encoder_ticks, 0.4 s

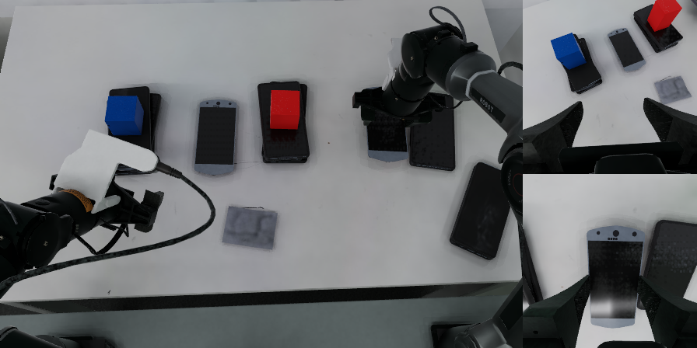R joints 12 113 -76 -3 54 16, 383 -224 42, 11 0 -99, -7 -100 -1, 69. L joints -22 57 -29 -7 29 6, 230 196 118, 52 -21 -83, -38 -93 0, 93. Camera -13 11 728, 40 -2 -92, -2 -100 1
2179,3332,1179,2013,2657,2227,69,1795,2702,1719,1971,2383,2114,93

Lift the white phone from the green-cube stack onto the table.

2223,3355,1170,1993,2641,2294,65,1795,2702,1719,1971,2383,2114,94
